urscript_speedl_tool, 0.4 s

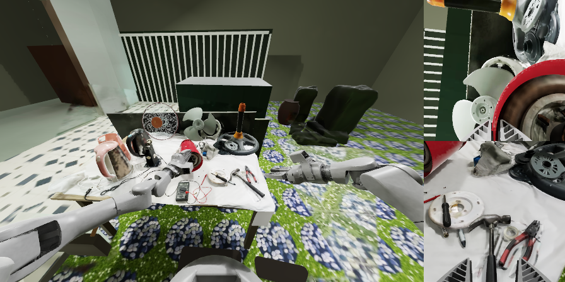R 311 514 486, -47 65 60, 79 0 61, 43. L -143 513 671, 29 15 95, 5 98 -17, 5. Base. Camera 711, 0 54 84, 100 0 0

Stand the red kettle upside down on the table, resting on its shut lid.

speedl(in_tool([0.000, 0.000, 0.000, 0.00, 0.00, 0.00]), a=5) # right
rq_move(161) # right
speedl(in_tool([-0.009, -0.056, 0.006, -0.09, -0.13, -0.10]), a=5) # left
rq_move(255) # left
set_base([0.000, 0.000, 0.000])
